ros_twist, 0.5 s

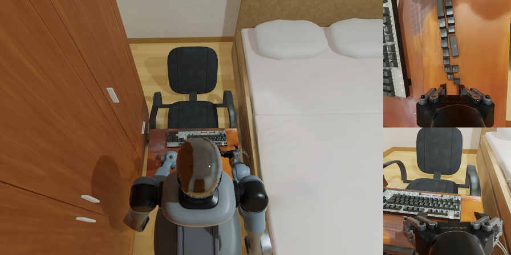R 410 -205 140, 79 13 -60, 15 -99 -2, 104. L 326 168 38, 24 8 -97, -97 6 -23, 24. Camera -166 15 1526, 46 1 -89, -1 -100 -1

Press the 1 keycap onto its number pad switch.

right_twist: {linear: {x: 0.000, y: 0.000, z: 0.000}, angular: {x: 0.00, y: 0.00, z: 0.00}}
right_gripper: {position: 0.104}
left_twist: {linear: {x: -0.020, y: 0.005, z: -0.016}, angular: {x: 0.01, y: 0.11, z: -0.01}}
left_gripper: {position: 0.025}
